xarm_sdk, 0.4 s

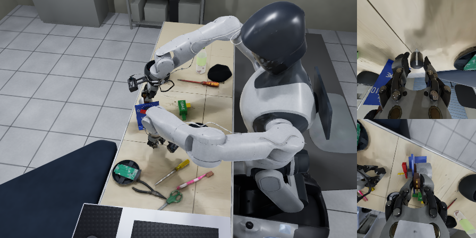R 581 -64 188, 38 11 -92, 38 -93 5, 15. L 507 107 56, 9 -18 -98, 47 87 -12, 34. Camera 291 835 1122, 9 -64 -76, -99 -15 1
right.set_servo_cartesian([580.7, -64.1, 188.5, 177.2, -23.1, 23.2])
right.set_gripper_position(107)
left.set_servo_cartesian([506.8, 107.0, 55.9, -173.3, 9.5, 152.8])
left.set_gripper_position(242)

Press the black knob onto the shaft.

right.set_servo_cartesian([580.8, -64.1, 188.5, 177.2, -23.1, 23.2])
right.set_gripper_position(0)
left.set_servo_cartesian([509.5, 98.2, 54.7, -160.4, 17.1, 164.7])
left.set_gripper_position(0)
